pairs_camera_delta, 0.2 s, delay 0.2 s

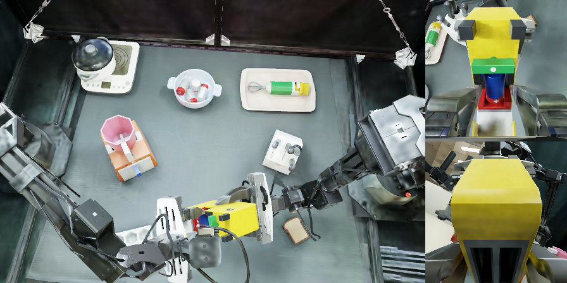R 18 156 708, -93 13 -35, -14 -99 -1, 48. L -19 164 684, 58 -8 81, 13 99 1, 36. Camera 877, 2 -41 -91

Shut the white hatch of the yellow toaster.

R: position x=+1 y=+2 z=-1 rotation rx=+0.1 ry=-0.3 rz=-0.2 grip=-44 | L: position x=-49 y=+6 z=-50 rotation rx=+0.0 ry=+3.6 rz=-0.4 grip=+1
